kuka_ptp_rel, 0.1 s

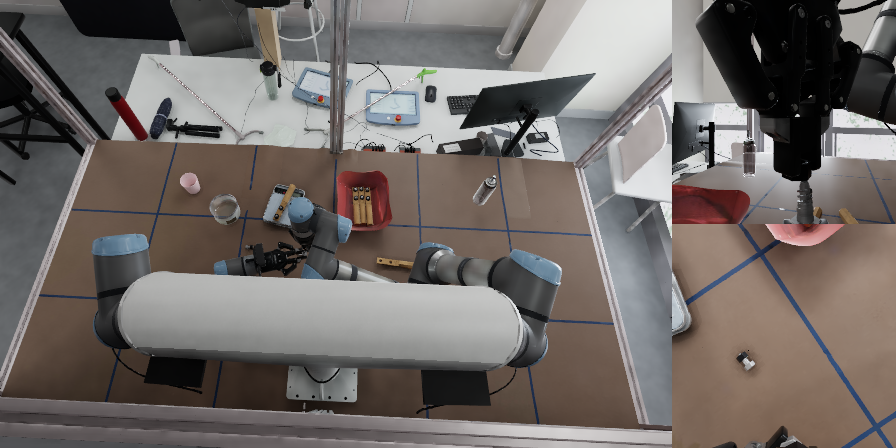R joints 26 -24 95 -121 107 -254, 365 83 275, 0 0 -100, -56 -83 0, 19. L joints -21 -111 -79 -214 -89 -13, 356 98 221, 26 -97 0, -97 -26 0, 21. Camera -155 -25 1609, 42 0 -91, 4 -100 2

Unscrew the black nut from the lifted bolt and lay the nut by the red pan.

R: PTP_REL {A1 1.09, A2 -2.55, A3 -1.07, A4 3.32, A5 0.81, A6 9.01}
R: GRIP(0.3)
L: GRIP(0.0)
